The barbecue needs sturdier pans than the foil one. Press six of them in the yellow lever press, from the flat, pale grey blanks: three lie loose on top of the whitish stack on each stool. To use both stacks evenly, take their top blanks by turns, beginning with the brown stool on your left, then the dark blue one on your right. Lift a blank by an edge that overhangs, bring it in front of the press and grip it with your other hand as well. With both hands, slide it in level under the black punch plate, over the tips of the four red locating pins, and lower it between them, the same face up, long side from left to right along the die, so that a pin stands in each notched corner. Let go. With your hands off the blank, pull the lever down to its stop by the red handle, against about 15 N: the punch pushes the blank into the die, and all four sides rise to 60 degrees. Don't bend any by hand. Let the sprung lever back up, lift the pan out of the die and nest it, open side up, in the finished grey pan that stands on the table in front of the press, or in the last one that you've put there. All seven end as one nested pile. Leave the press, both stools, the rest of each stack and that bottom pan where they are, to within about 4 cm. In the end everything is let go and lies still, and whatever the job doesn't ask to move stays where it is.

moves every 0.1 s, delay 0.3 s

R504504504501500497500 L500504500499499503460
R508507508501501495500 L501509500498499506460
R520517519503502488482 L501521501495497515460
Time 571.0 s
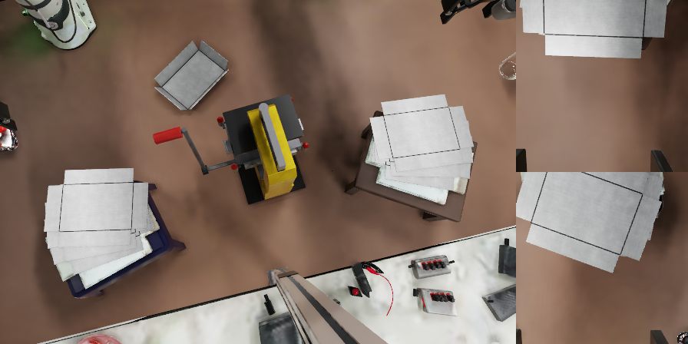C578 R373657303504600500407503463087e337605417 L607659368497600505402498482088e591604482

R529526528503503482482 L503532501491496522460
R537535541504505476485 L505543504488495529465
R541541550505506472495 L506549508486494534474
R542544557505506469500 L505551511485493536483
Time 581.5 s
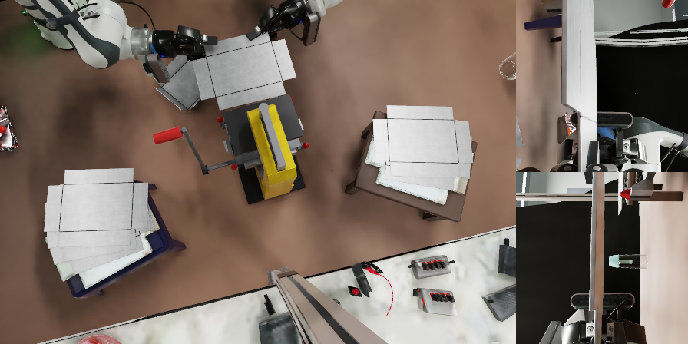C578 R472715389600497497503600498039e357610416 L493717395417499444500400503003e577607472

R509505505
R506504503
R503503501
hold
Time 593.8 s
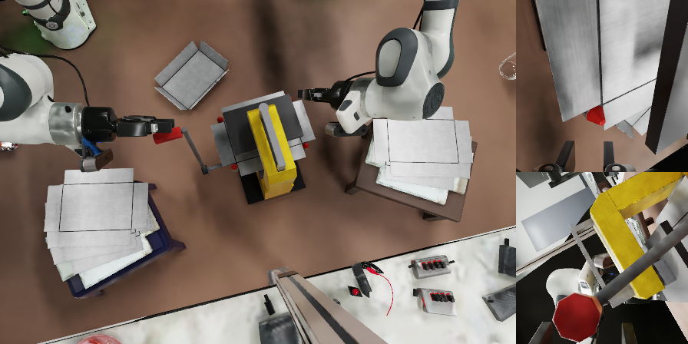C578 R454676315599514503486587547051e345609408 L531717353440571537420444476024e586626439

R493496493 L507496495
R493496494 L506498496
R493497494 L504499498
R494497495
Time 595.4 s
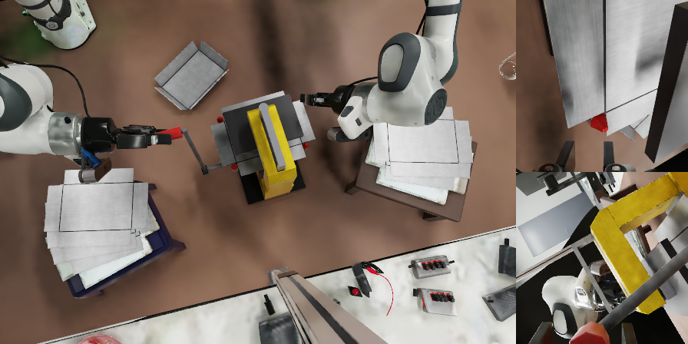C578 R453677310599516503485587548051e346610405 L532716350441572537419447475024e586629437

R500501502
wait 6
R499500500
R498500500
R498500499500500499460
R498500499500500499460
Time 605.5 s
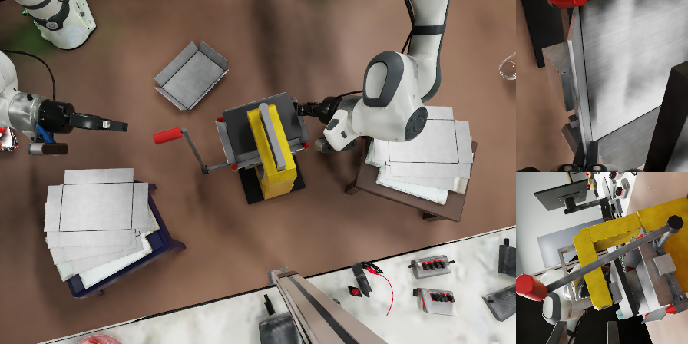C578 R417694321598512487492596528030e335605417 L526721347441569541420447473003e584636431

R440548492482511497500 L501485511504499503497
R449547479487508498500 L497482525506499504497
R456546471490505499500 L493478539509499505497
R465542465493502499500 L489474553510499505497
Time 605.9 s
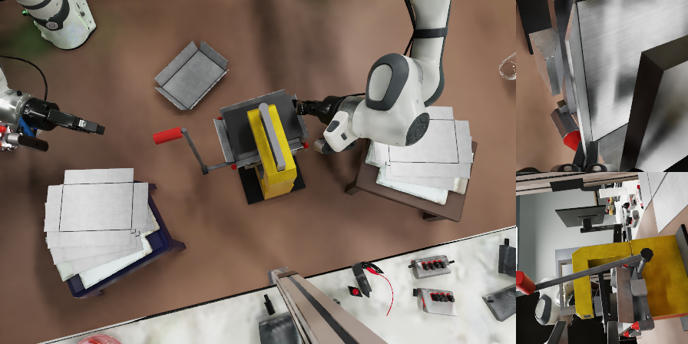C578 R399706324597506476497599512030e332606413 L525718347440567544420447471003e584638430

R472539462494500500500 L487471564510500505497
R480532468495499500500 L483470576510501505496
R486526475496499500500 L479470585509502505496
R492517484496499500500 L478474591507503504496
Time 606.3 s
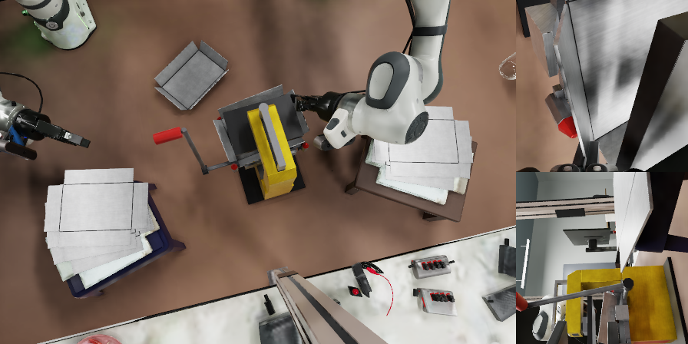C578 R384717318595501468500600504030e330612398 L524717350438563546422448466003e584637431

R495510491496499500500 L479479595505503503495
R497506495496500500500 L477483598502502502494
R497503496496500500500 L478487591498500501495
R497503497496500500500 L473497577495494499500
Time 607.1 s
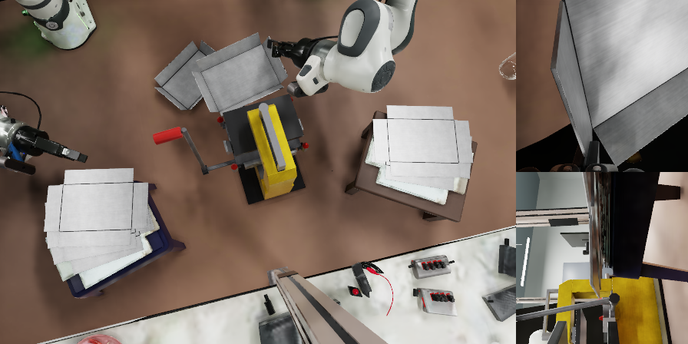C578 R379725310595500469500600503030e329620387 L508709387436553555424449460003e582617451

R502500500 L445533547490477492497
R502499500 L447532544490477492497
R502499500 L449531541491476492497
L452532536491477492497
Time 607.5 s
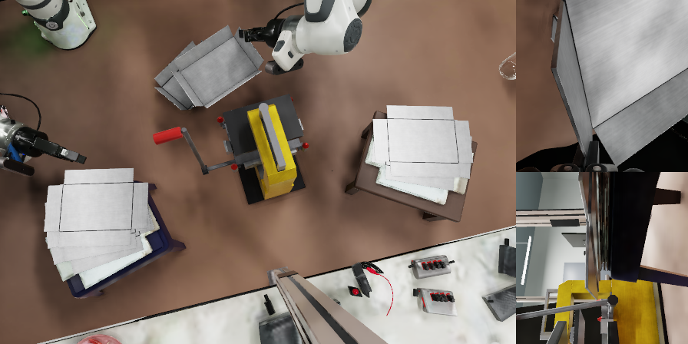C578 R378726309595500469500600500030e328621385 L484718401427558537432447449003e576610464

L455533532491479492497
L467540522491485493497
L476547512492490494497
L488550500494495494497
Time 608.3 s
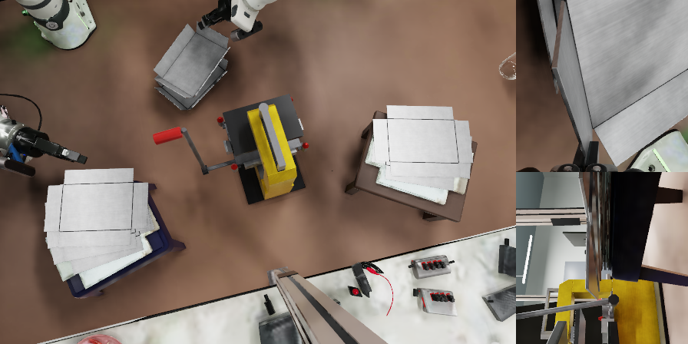C578 R379726309595499469501600499030e328621385 L454742422428569505447448433003e561614465

L503521490496501495497
L505511491496501496497
L507505492496501497497
L509502492496501497497
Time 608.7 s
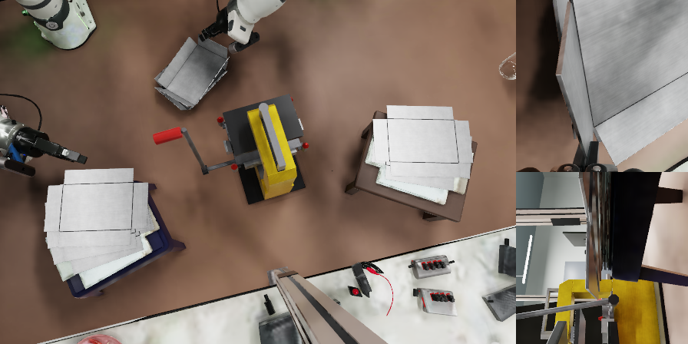C578 R379726309595499469501600499030e328621385 L452755420431572506445452432003e555621456

L510500493496501497497
L511499493496501497497
L511499493496501497497
L509498495497501498497
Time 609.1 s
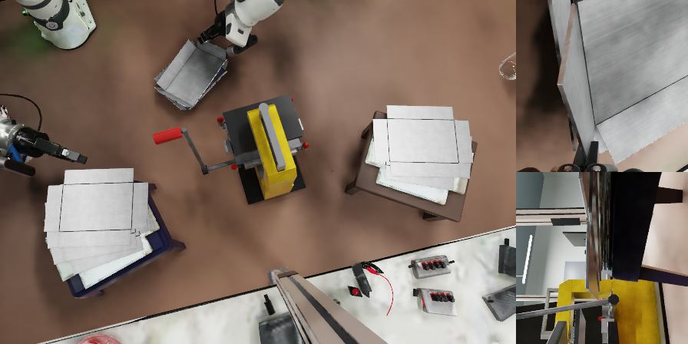C578 R379726309595499469501600499030e328621385 L451758420431572506445452432003e553623455

L507498497
L505497500
L504496501
L504496502
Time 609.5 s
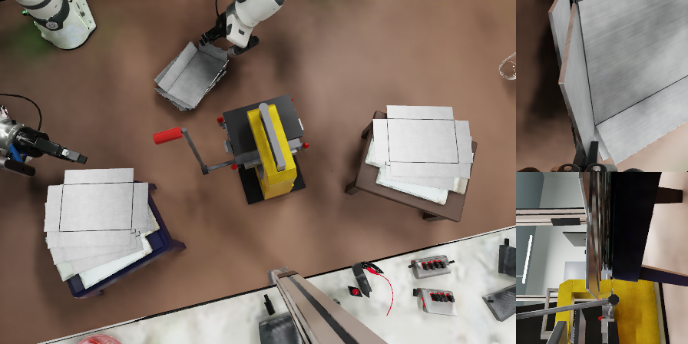C578 R379726309595499469501600499030e328621385 L452758418433574504443452433003e553624454

L503496502
L503496502
L502497502
L501498502
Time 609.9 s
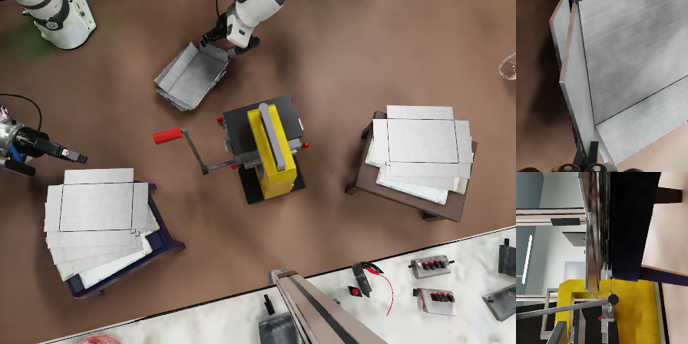C578 R379726309595499469501600500030e328621385 L453758418433574504443452434003e554623455

L499499501
L498499501
L498499501
L498499501
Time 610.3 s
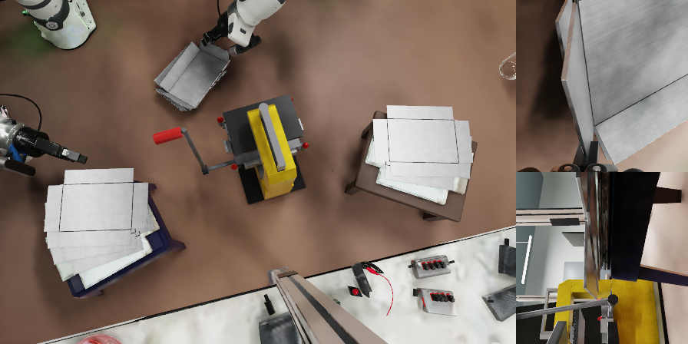C578 R379726310595499469500600500030e328621385 L454758418433574504443452434003e554623455

L498499501
L498499501
L498499501
L498500501
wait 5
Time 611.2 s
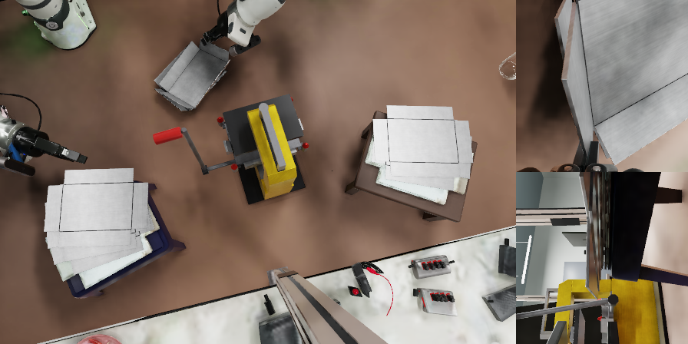C578 R379726310595499469500600500030e328621385 L454757418433574504443452434003e554622456

L499496500
L500492500
L499486500501501501497
L500481501502502502497
L500480501504504506497
L502482502506505509497
L503484502508506510497
L503486502509507511497
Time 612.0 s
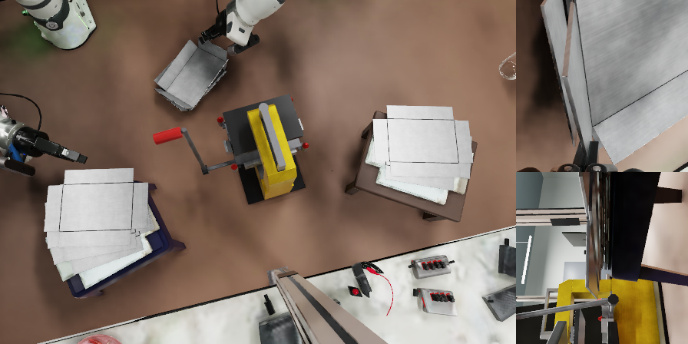C578 R379726310595499469500600500030e328621385 L452754418431572506443452433003e555621456

L502488501507506509497
L502490501506505508497
L501495501503504504497
L501498502501503502497
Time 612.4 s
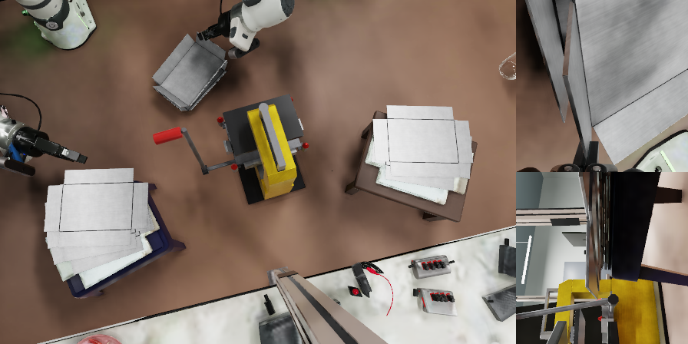C578 R379726310595499469500600500030e328621385 L452750419425565514445451432003e559620455

L500504501
L500508501501501499497
L500517500
L499526499502501498497
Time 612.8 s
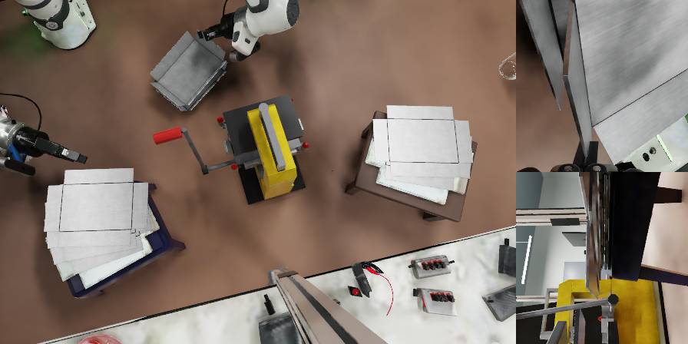C578 R379726310595499469500600500030e328621385 L452747419421559520446451431003e561620454

L499528498502501498497
L497527496
L495519493
L494513492
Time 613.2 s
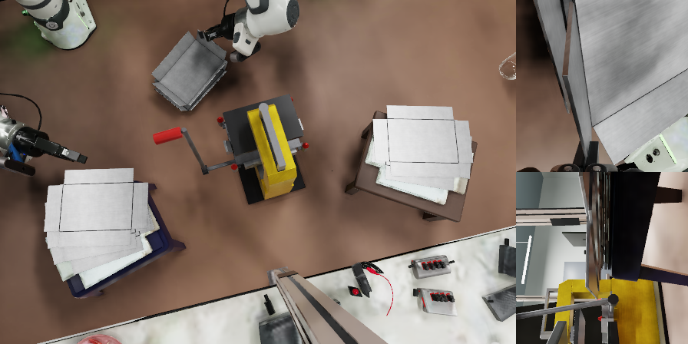C578 R379726310595499469500600500030e328621385 L453750420422559521446453430003e561621453

L494508492
L495508493
L496508494
L496508494
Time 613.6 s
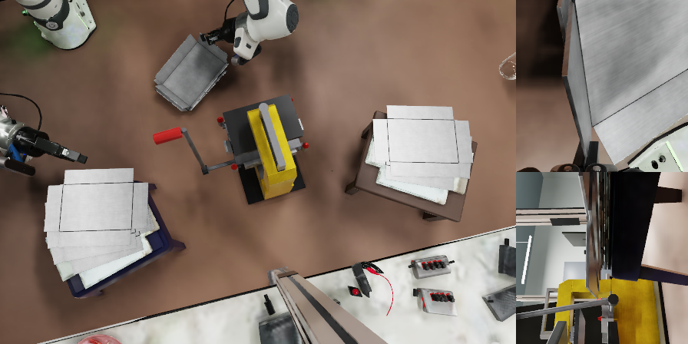C578 R379726310595500469500600500030e328621385 L453754420422559522446455429003e560624450

L496508494
L497507496
L498506498
L500504500
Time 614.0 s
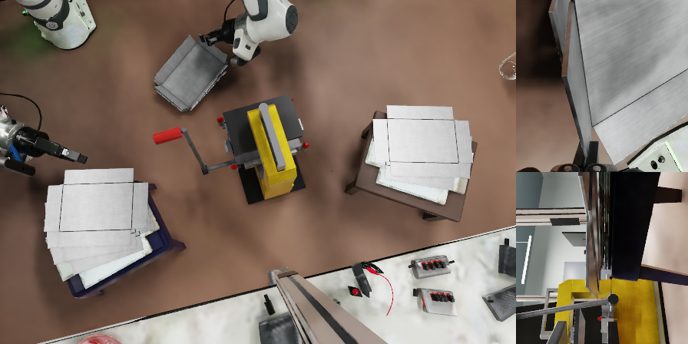C578 R379726310595500469500600500030e328621385 L453754419422559522445455430003e560624449

L501503500
L501501501
hold
hold
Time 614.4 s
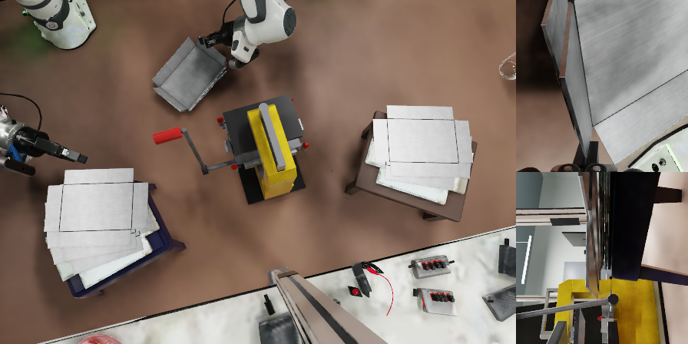C578 R379726310595500469500600500030e328621385 L452755419422559522445454431003e559625448

hold
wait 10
R500500494 L502499501501500499514
R501500489 L502499500501500499513
R502501478 L502499500500500499512
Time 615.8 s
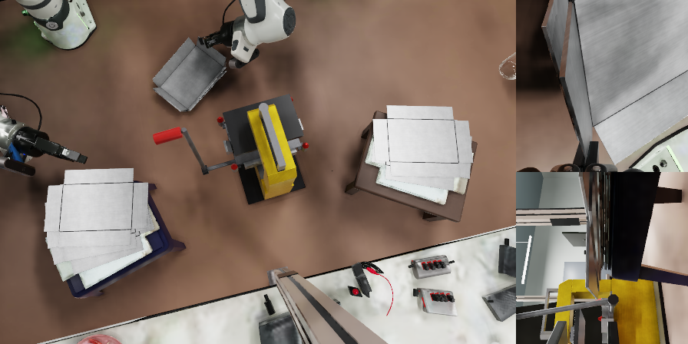C578 R379726310595499469500600500030e328621385 L452756419423560522445454431003e558626448

R503503470 L502497499
R504505470 L504495498
R505508473 L507492498
R504510482 L515485496
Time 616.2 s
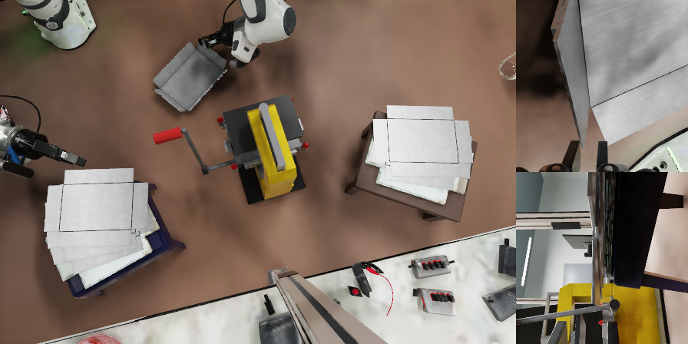C578 R379725306595500468500600499030e328621385 L452756419423560522445455430016e559625448

R503510490 L523478494
R501509495 L533466493
R501507497 L540456493499501502500
R500506498 L549451492494499505540
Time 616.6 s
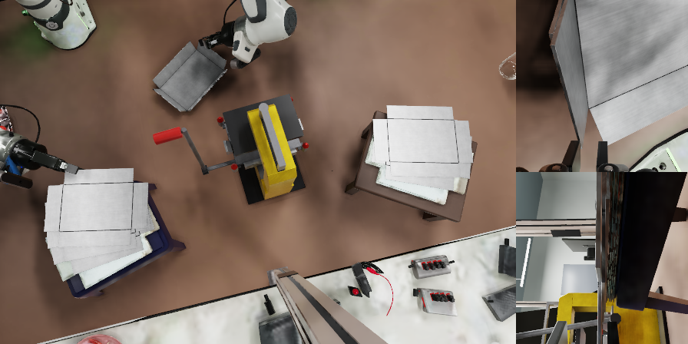C578 R380725300595500469500600499030e329623383 L453755417423561521445455430016e559624450

R500505498 L557449493489496507540
R500505498 L566453492481493510540
R500504498 L573457491474490514540
R500501499 L578461490468489516534
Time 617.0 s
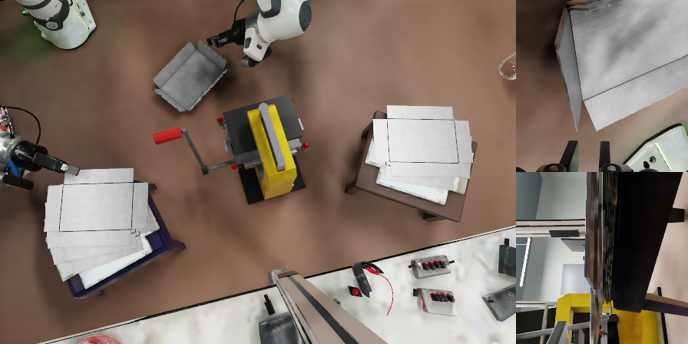C578 R380725299595500469500600500030e329624382 L463746412422560518447452431023e566617456

L581462488464487516525
R499498500 L582462486462486517516
R498497501 L581461485461486517508
R498497501 L581460483461485517500
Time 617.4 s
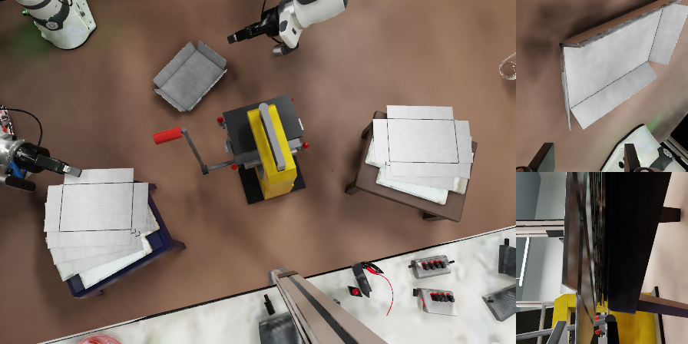C578 R380727298595500469500600500030e329625381 L480737408416554499458435437054e573609469

R499497501 L580461481460484517500
R500497502 L574463481463485515500
R501498502 L568467482465485514500
R501498502 L551474485473488510500
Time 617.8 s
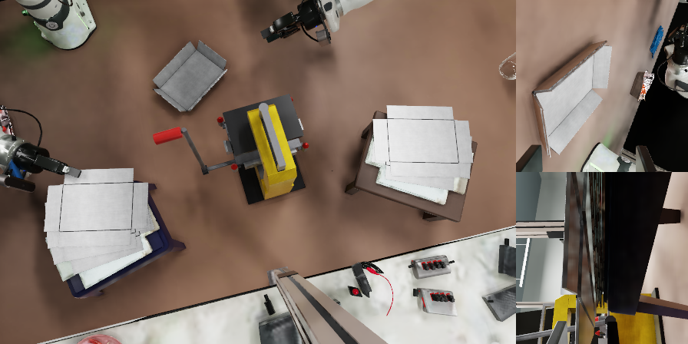C578 R380727298595500469500600500030e329625380 L503728403411535471478411459070e581604481

R500499502 L537481489479491507500
L520490493486495504500
L510494495491498502500
L504497497494499501500
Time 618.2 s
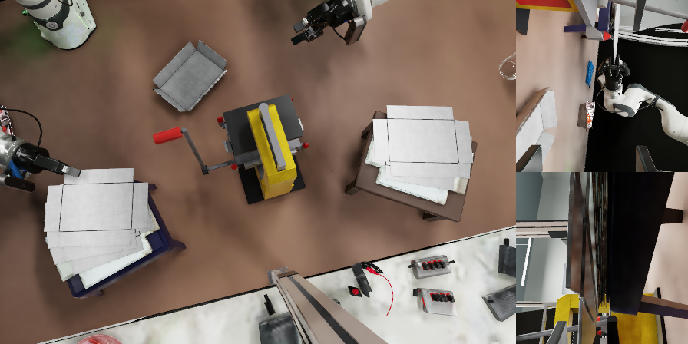C578 R380727298595499469501600500030e329625380 L525719398414507450497401490070e587604481

L503497497495500500500
L503497497496500500500
L503497497496500500500
L503498497497500500500
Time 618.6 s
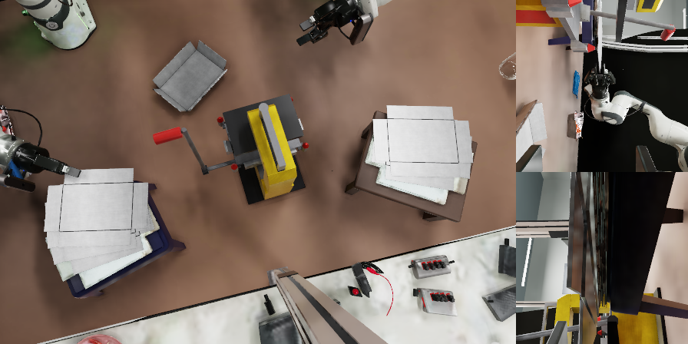C578 R380727298595499469501600500030e329625380 L528717397415502447500400496070e588604479

L501500497
L500501498
L499501498
L498500499
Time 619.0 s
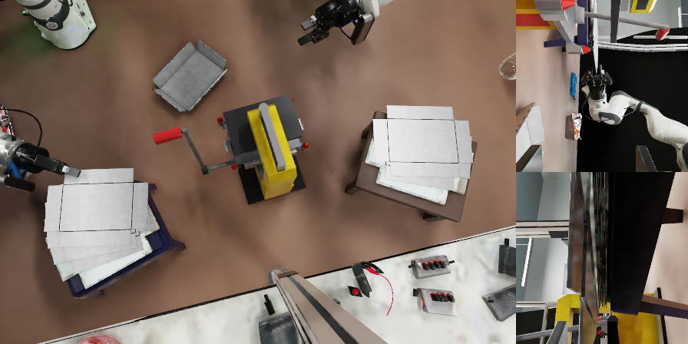C578 R380727298595499469501600500030e329625380 L529716397415501447500400499070e588604478

hold
hold
hold
hold
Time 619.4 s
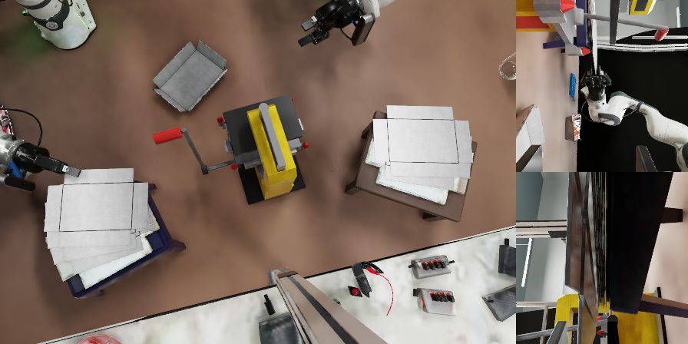C578 R380727298595499469501600500030e329625380 L529717397415500447500400500070e589605477

hold
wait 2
R500499501500500501469
R500500501500500501469
R500500500500500501472
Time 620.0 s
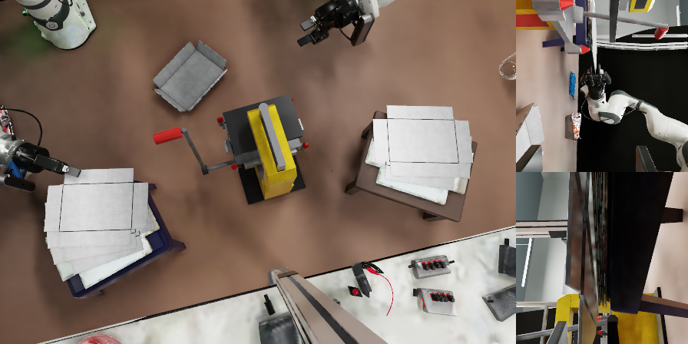C578 R380727298595499469501600500030e329625381 L529716397415500447500400500070e588605477

R500501500500500501481
R500501500500500501491
hold
R500499500
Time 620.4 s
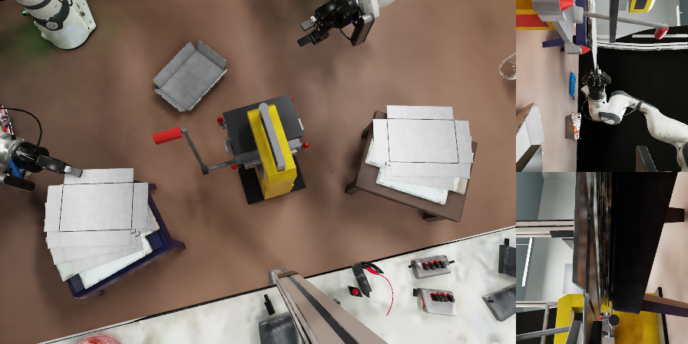C578 R380726299595499469501600500009e329625381 L529716397415500447500400500070e588605477

R500496499
R501489503498499500497
R503482506
R510478521497495499497
R516475535497492498497
R525476555497488498497
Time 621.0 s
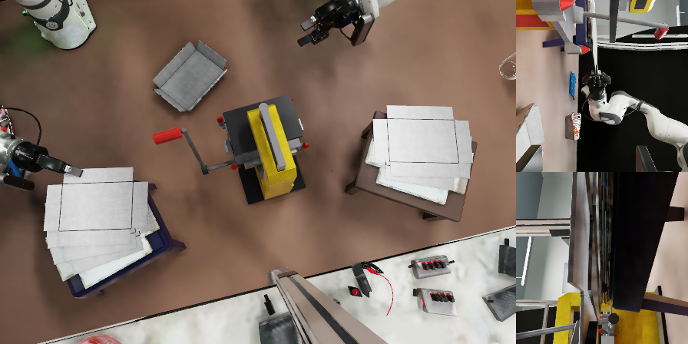C578 R380726299595500470500600500003e329624382 L529716397415500447500400500070e588605477

R532476570497486497497
R537478580498484497497
R539478584498483497497
R540477584498482497497
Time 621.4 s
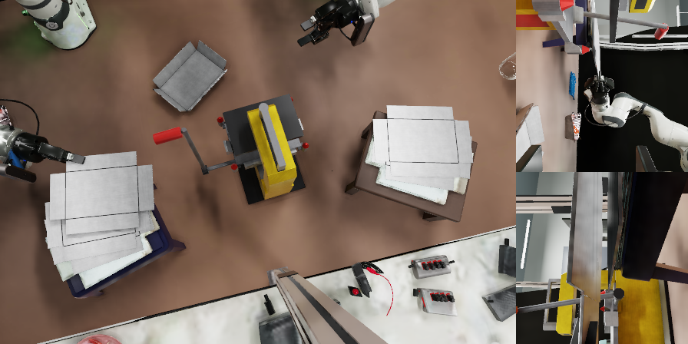C578 R382723307597500476500600499003e329621385 L529716397415500447500400500070e588605477

R539477583498482497497
R541477580498484497497
R542478578498485497497
R551480570498490497497
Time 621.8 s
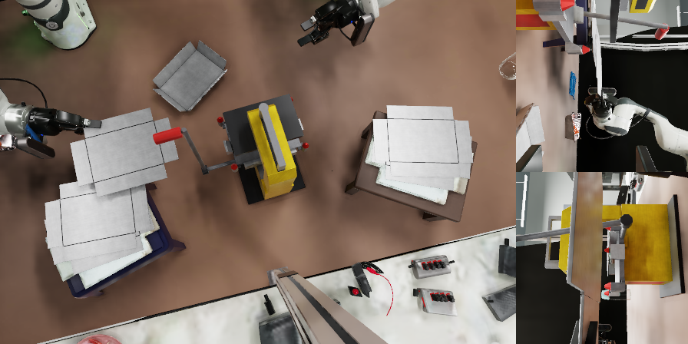C578 R393720335600500496500600499003e331615394 L529717397415500447500400500070e588605477

R558483562498493498497
R569488550498499499497
R577491540497504500497
R581493536498507500497 L497501501
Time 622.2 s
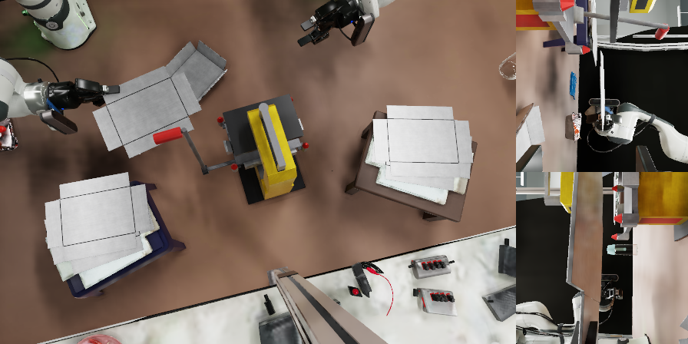C578 R406717359599498512502600500003e334611402 L529716397415500447500400500070e588605478

R582494534498507499497 L494501502
R581494533498507499497 L485501506499498500500
R581494530498508499497 L477501509
R579495524498508499497 L468502514499498499500
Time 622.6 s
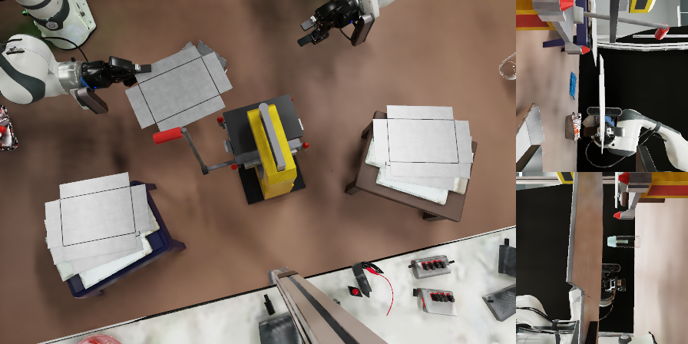C578 R428716373599498511502600499003e340608410 L529716396415500447500400500070e588604478

R578495521498508498497 L462502517498498499500
R573496512499508498497 L459502518497498498500
R569499505499508498497 L459502518497498498500
R557501499500507498497 L460502512497499498500
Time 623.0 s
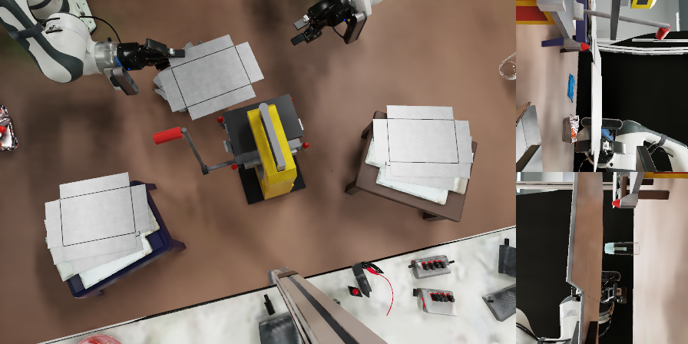C578 R447717383600499505501600498003e347607414 L524716397416500445501400499070e586604478

R546501495500505498497 L460501506497499498500
R532501493500504497497 L461501495497499498500
R523499491500503497497 L460501486497500498500
R518497492500503497497 L461503480498500498500
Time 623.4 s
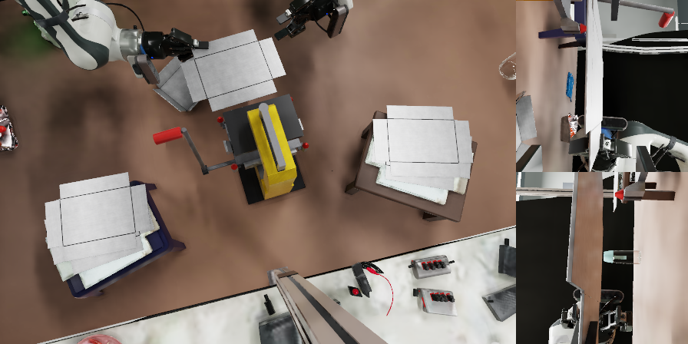C578 R465717390600500498500600497003e354609416 L511717402418500443501400499070e582604480

R517495493500503497497 L463506477
R516494493500502497497 L470510481499500498460
R516493494500502497497 L476511485499500498460
R514494496 L483512490499500498460
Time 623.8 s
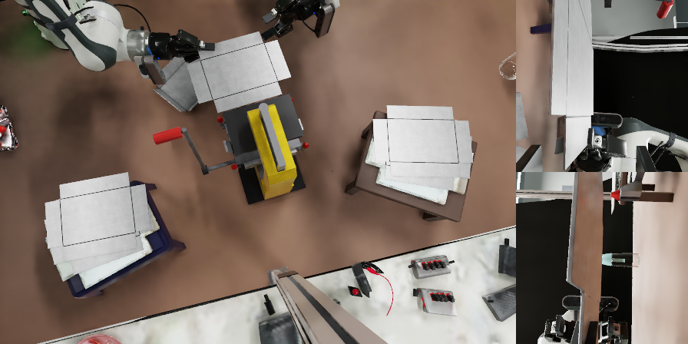C578 R468719389600500497500600497003e356610414 L501714400418499442501400500070e579604480

R510497498 L488512493498500498467
R505499500 L491511495498500498476
L493510496498500498485
L493509497499500499494
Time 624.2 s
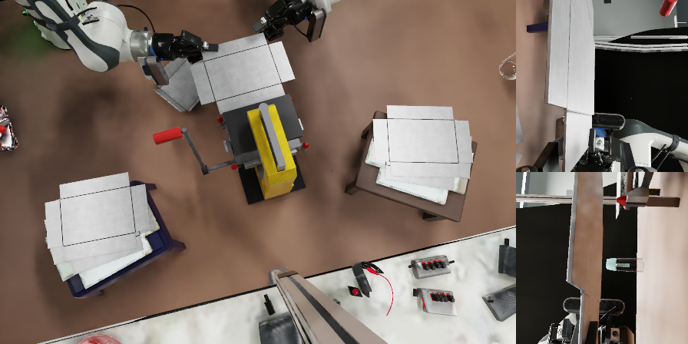C578 R471717388600498495502600497003e357611413 L496714396418499443501400500044e578605477

R498499500 L494509497
R498499500 L495508497
R498499500 L497506497
R498499500 L499503497
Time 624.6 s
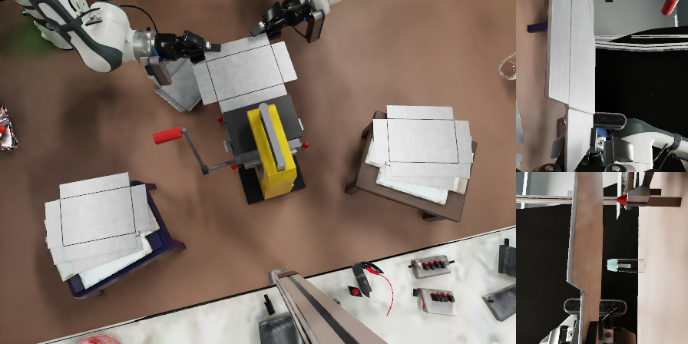C578 R473717388600497495502600497003e358611412 L495715396418499443500400501024e578606475

R498499500 L501500498
R498499500 L501498499
R498499500 L501497501
R498499500 L501497502
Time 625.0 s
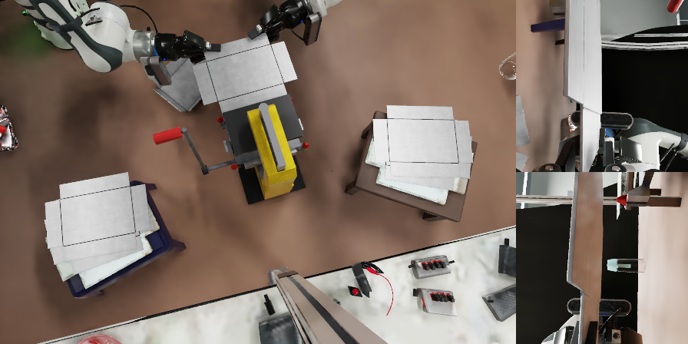C578 R473717388600497495502600497003e358611412 L494718395418500443499400501024e577607472

R498499500 L501497502
R498499500 L501497501
R498499500 L501498501
R498499500 L501498502
R498499500 L501499502
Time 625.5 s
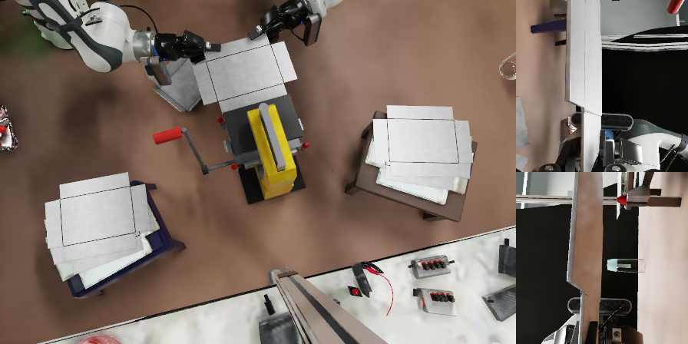C578 R473717388600497495502600497003e358611412 L494718395418500443499400501024e577607472

R498498500 L502499502
R499498500 L502499502
R499498499 L502499502
R499498499 L501499501
hold
L501498500
L501498500
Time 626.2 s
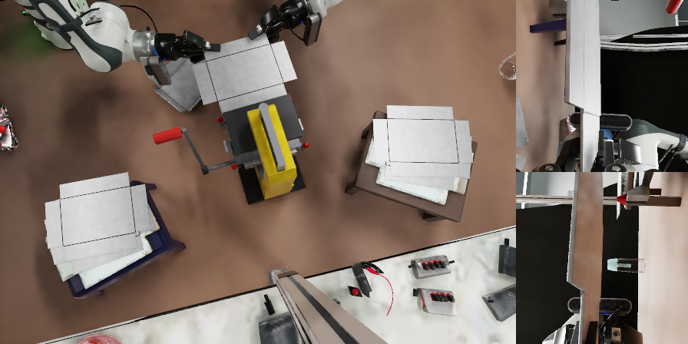C578 R472717388600497495503600497003e358611412 L494718395418500443500400501024e577607472

hold
hold
hold
hold
hold
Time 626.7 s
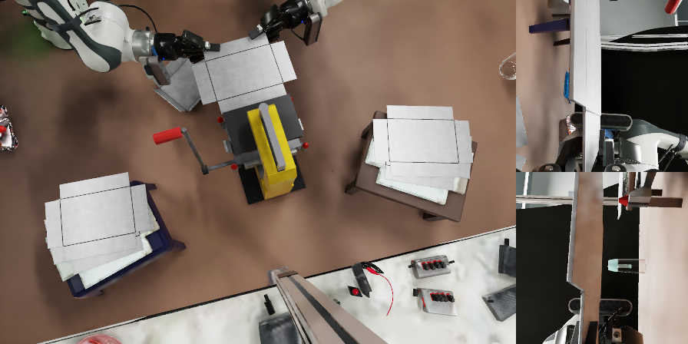C578 R472717388600497495503600496003e358611412 L494717395418499443500400501024e577607472

hold
L500500500500500500476
L500500500500500500476
L500500500500500500479
L499500500500500500489
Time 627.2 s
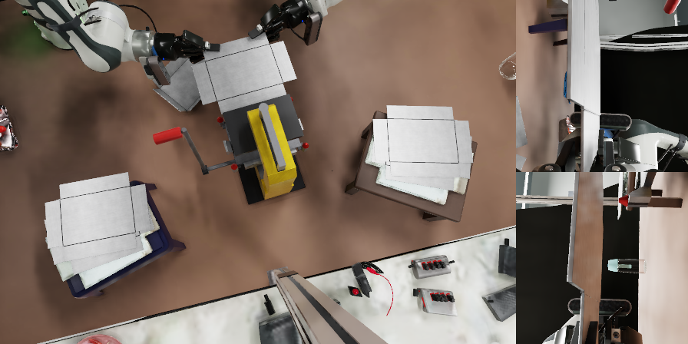C578 R472717388600497495503600496003e358611412 L494717395418499443500400502022e577607472

L499500500
L499499500
R501501495 L501500495
R502501490 L502501490
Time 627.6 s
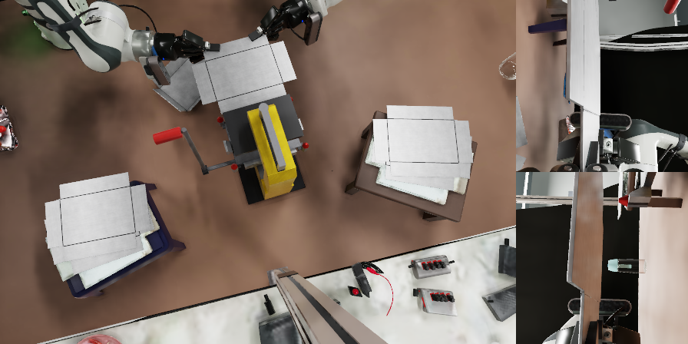C578 R472717388600497495503600496003e358611412 L494717395418499443500400502003e577607472

R507501477 L507501477
R511502464 L511502464
R516504449 L516504449
R520508438 L520509438
R522513433502499502497 L521514433
R522516431502499502497 L522517432
R521519434502500502497 L521520434
